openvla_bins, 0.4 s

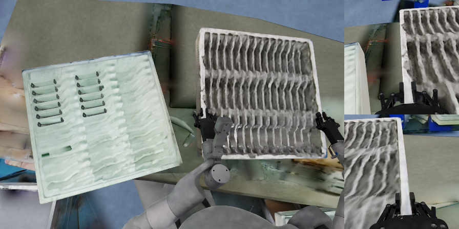R 647 5 825, -8 -83 56, 99 1 15, 17. L 125 -10 748, -6 -83 56, 99 3 16, 14. Camera 914, 15 -14 -98

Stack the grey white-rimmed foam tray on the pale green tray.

128 128 128 128 129 128 0 128 128 128 128 128 128 0
